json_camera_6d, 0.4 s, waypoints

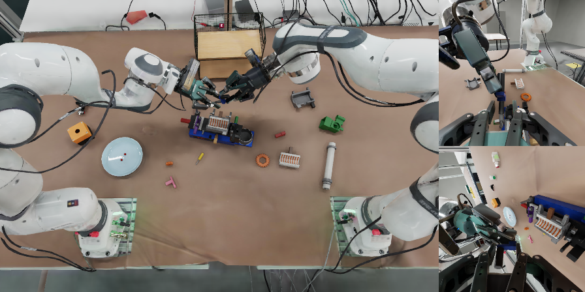R 24 -183 902, -81 44 38, 56 44 70, 39. L -4 -169 926, 87 38 32, -27 90 -33, 33. Camera 1055, -2 -33 -94
{"right": {"position": [0.024, -0.183, 0.902], "rotation": [-0.142, -0.783, 0.606, 0.563, 0.440, 0.700], "gripper": 0.039}, "left": {"position": [-0.004, -0.169, 0.926], "rotation": [0.411, -0.205, -0.888, -0.270, 0.903, -0.334], "gripper": 0.033}}

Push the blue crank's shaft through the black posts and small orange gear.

{"right": {"position": [0.024, -0.183, 0.902], "rotation": [-0.143, -0.783, 0.605, 0.564, 0.438, 0.700], "gripper": 0.000}, "left": {"position": [-0.003, -0.171, 0.928], "rotation": [0.412, -0.209, -0.887, -0.266, 0.903, -0.337], "gripper": 0.033}}
